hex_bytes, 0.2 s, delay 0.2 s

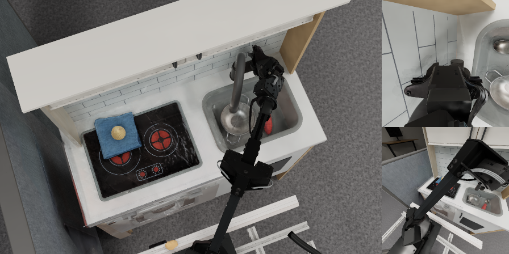R 163 1179 522, -20 77 61, 25 64 -73, 22. Camera 1325, 0 96 28, 100 0 0

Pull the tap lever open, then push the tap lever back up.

7F48107F47F38077FB978
